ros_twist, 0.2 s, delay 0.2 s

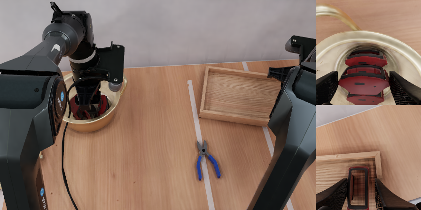R 421 -394 41, 42 -11 -90, -31 -95 -3, 40. L 402 103 56, 1 -4 -100, -100 2 -2, 72. Camera -133 -22 713, 61 -3 -79, -5 -100 0

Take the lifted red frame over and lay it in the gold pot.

right_twist: {linear: {x: 0.001, y: 0.000, z: -0.003}, angular: {x: -0.02, y: -0.02, z: 0.00}}
right_gripper: {position: 0.018}
left_twist: {linear: {x: 0.000, y: 0.000, z: 0.000}, angular: {x: 0.00, y: 0.00, z: 0.00}}
left_gripper: {position: 0.069}
